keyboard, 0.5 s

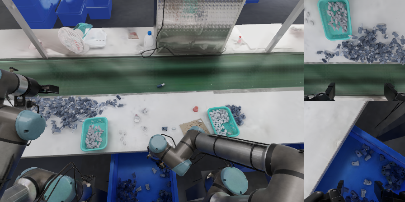R 29 993 237, 0 100 0, 56 0 -83, 59. L -467 618 450, -1 88 48, -100 1 -4, 87. Camera 1047, 1 84 55, 100 -1 0

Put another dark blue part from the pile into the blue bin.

R> d39 r11 w114 e5 x1
